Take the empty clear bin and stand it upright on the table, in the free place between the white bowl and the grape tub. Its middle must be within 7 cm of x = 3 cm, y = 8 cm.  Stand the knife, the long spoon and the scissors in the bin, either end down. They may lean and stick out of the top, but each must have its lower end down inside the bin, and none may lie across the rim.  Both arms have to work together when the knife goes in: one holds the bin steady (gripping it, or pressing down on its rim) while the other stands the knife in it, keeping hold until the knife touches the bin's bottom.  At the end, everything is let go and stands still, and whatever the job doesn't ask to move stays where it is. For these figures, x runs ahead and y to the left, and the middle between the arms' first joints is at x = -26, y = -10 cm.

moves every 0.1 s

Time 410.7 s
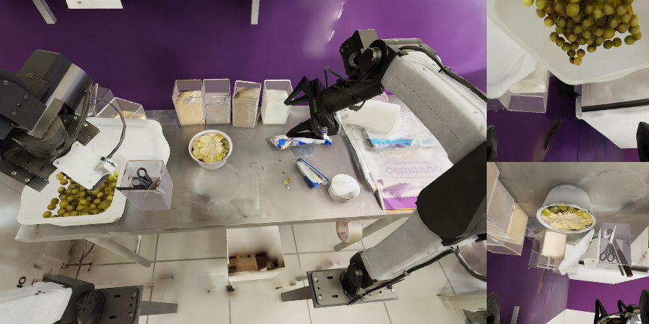C557 R532601347428568511497513401094 L411598312453583529458507410096

hold
hold
hold
hold
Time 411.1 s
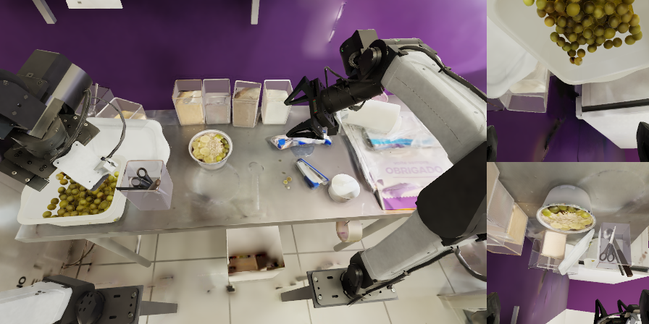C557 R532601347428568511497513401094 L411598312453583529458507410096

hold
hold
hold
hold
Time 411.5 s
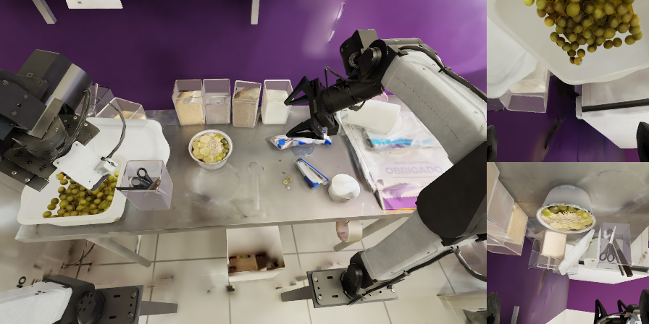C557 R532601347428568511497513401094 L411598312453583529458507410096

hold
hold
hold
hold
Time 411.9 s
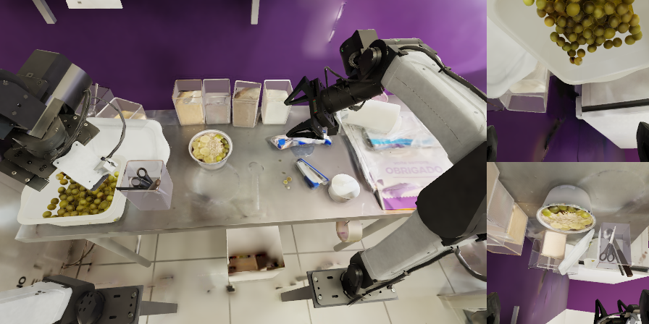C557 R532601347428568511497513401094 L411598312453583529458507410096

done
